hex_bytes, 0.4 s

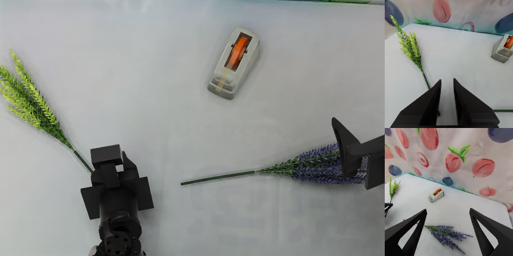R 240 762 263, -34 40 85, 93 0 37, 89. L -127 945 245, -14 53 83, 98 -2 18, 26. Camera 1001, 0 95 30, 100 0 0

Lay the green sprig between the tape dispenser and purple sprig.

8008008008008008000287FD7708219007C275CB19
